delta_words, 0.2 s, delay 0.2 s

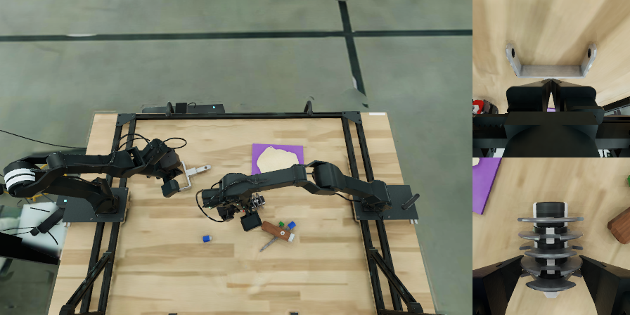R 29 1010 286, 19 98 8, 36 0 -93, 63. L -217 997 408, 55 81 20, -34 0 94, 0. Camera 1042, -1 91 43, 100 1 0

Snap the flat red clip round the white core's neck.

R right 1 down 4 tipaway 1 ccw 1 close 41 L right 0
